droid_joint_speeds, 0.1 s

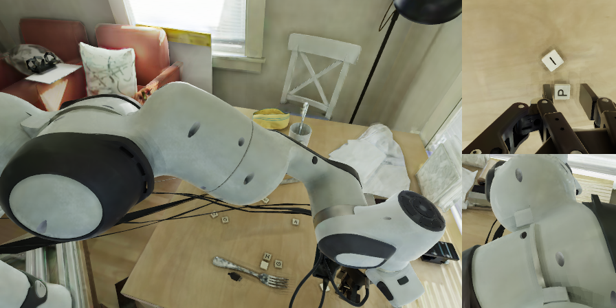R joints -11 54 -20 -79 21 127 19, 651 -311 33, -3 3 -100, 82 58 -1, 35. Camera 319 -344 683, 37 62 -70, 85 -52 -1

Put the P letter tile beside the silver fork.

[0.00, 0.02, 0.01, -0.01, 0.00, 0.04, 0.01, 0.60]
